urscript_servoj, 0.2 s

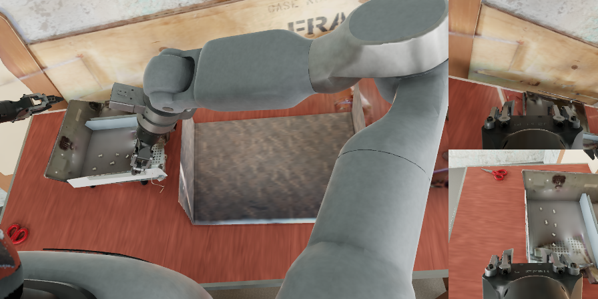R joints 24 74 -78 96 70 -37 -21, 385 171 154, -5 55 -83, 100 9 0, 50. L joints 80 -7 -26 -95 -114 29 -9, 558 438 162, 70 -23 -68, 11 -90 42, 50. Camera -5 -206 857, 50 21 -84, 11 -98 -18
servoj([0.4265, 1.2952, -1.3576, 1.6699, 1.2215, -0.6480, -0.3723]) # right
rq_move(130) # right
servoj([1.3992, -0.1155, -0.4613, -1.6662, -1.9880, 0.4988, -0.1536]) # left
rq_move(129) # left

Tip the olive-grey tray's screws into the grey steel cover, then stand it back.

servoj([0.4622, 1.3766, -1.4192, 1.5927, 1.2515, -0.5899, -0.3975]) # right
rq_move(129) # right
servoj([1.2744, -0.1539, -0.3574, -1.6221, -1.9612, 0.5316, -0.1511]) # left
rq_move(131) # left
